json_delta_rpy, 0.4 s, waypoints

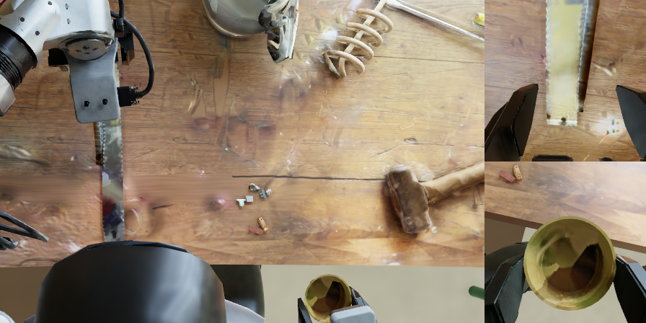R 14 -228 38, 69 15 -71, 22 -98 1, 60. L 311 79 25, -3 2 -100, -15 99 2, 64. Camera 147 7 853, 5 -14 -99, 3 -99 15

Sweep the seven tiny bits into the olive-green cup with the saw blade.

{"right": {"position": {"x": -9.6, "y": 5.1, "z": -4.7}, "rotation": {"roll": 0.9, "pitch": 0.5, "yaw": -0.4}, "grip": 0.56}, "left": {"position": {"x": 8.7, "y": -7.7, "z": 5.1}, "rotation": {"roll": -0.4, "pitch": -3.1, "yaw": -2.6}, "grip": 0.76}}
